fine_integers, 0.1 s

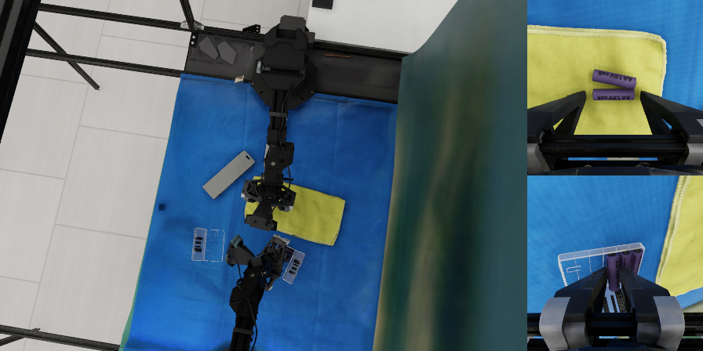R 71 -95 24, 29 26 -92, 19 93 32, 12. L 9 62 28, -3 -18 -98, -100 10 1, 65. Camera 25 -94 1302, -3 18 -98, 99 16 0
7104,-9510,2429,3470,28306,4314,1229,902,6220,2760,20111,-22120,1743,6521

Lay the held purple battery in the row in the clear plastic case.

7102,-9484,2456,3507,28300,4319,3034,901,6248,2740,20110,-22119,1746,4194
